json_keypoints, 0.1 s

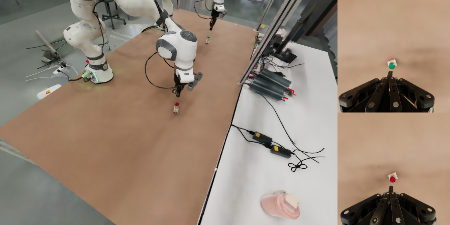R 638 -536 155, -1 0 -100, -7 -100 0, 0. L 530 456 149, 0 0 -100, -6 -100 0, 0. Camera 828 -1097 772, -23 55 -80, 88 47 6
{"right": {"points": [638.6, -536.5, 274.9, 638.6, -526.2, 154.9, 637.2, -546.2, 154.9]}, "left": {"points": [530.0, 456.0, 268.6, 529.2, 446.0, 148.5, 530.4, 466.1, 148.6]}}

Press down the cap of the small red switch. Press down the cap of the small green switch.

{"right": {"points": [643.0, -537.3, 259.0, 642.8, -526.9, 139.1, 641.5, -546.9, 139.0]}, "left": {"points": [532.2, 456.3, 251.7, 531.4, 446.3, 131.7, 532.6, 466.3, 131.7]}}
